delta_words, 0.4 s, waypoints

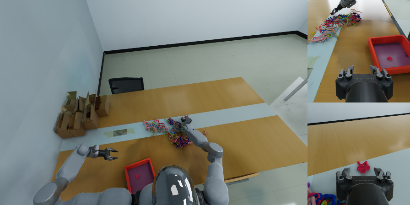R 336 1291 862, 16 56 81, 98 0 -19, 74. L -339 1156 401, 70 70 15, 21 0 -98, 51. Camera 1308, -2 76 65, 100 3 0

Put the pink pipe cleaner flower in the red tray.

R right 5 down 10 away 6 cw 2 open 1 L right 0 open 1
